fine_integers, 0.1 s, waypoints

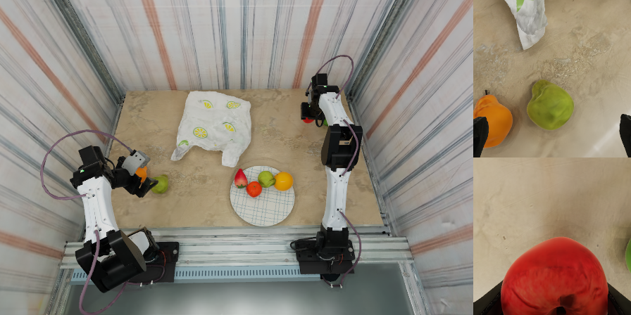R 556 -326 63, 33 -2 -94, -4 -100 1, 54. L 232 314 164, 49 -40 -77, -64 -76 -1, 94. Camera -169 -7 965, 50 0 -87, -1 -100 -1
55633,-32594,6274,30766,-537,5304,5360,23221,31430,16383,25943,-9512,9336,9388

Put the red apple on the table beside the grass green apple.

55838,-32206,3342,30903,-473,5011,8106,23193,31445,16329,26003,-9389,9356,9494
